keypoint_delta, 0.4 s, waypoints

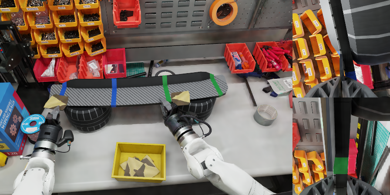R 54 703 584, -45 0 89, 0 100 0, 13. L -342 691 548, -1 -2 100, -21 98 2, 0. Camera 849, 0 76 66, 100 0 0

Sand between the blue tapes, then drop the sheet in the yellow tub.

R500500500500510500500490499 L525499497507498499491507499
